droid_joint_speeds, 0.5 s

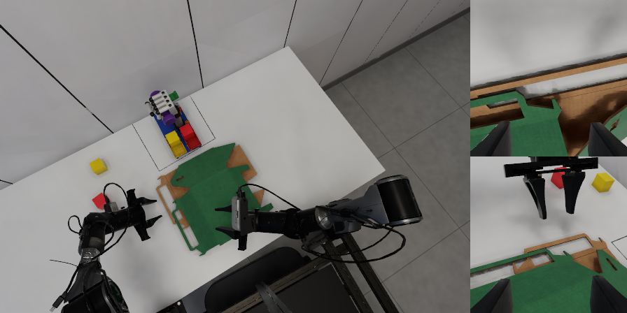R joints 71 80 -24 32 -28 -39, 179 13 183, 54 73 -42, 84 -47 28, 47. L joints 2 108 -59 -45 53 -45, 330 186 72, 4 -57 -82, 97 -17 16, 47. Camera 79 19 1038, 27 -16 -95, -51 -86 0

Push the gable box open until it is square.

[0.39, 0.30, 0.09, 0.34, -0.29, -0.42, 0.53, -0.05, 0.36, -0.25, -0.27, -0.08, -0.30, 0.64]
